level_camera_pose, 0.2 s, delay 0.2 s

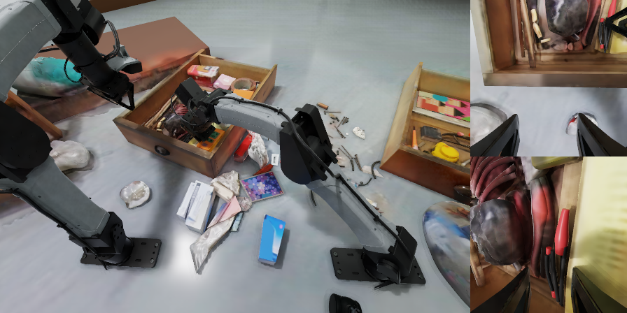R -176 495 486, -47 79 39, 69 60 -39, 37. L -330 328 446, 0 98 20, 89 9 -44, 51. Camera 557, -3 80 60, 100 4 0
R456624371453579539569560461037 L418582362500598520589509456051

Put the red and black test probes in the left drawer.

R457612371451577541572562469042 L418582362500598520589509456052
